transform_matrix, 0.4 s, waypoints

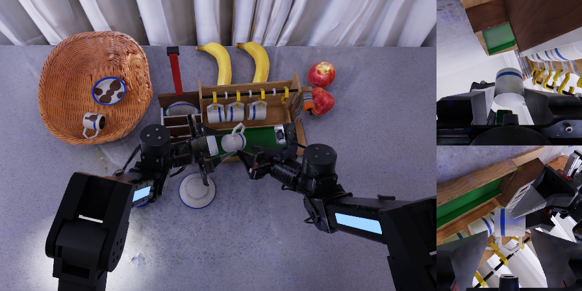R 436 -87 108, 65 66 -39, -35 71 61, 55. L 466 -43 97, 23 -96 -17, 92 16 35, 44. Camera 156 18 804, 40 -5 -92, -9 -100 1
right matrix: -0.676 -0.351 0.648 0.436 0.263 0.707 0.657 -0.087 -0.689 0.614 -0.385 0.108; gripper: 0.055
left matrix: 0.304 0.923 0.234 0.466 0.236 0.165 -0.958 -0.043 -0.923 0.346 -0.168 0.097; gripper: 0.044

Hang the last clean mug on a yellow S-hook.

right matrix: -0.672 -0.338 0.659 0.453 0.273 0.714 0.644 -0.072 -0.689 0.613 -0.387 0.101
left matrix: 0.303 0.924 0.234 0.466 0.236 0.165 -0.958 -0.043 -0.923 0.345 -0.169 0.098; gripper: 0.000
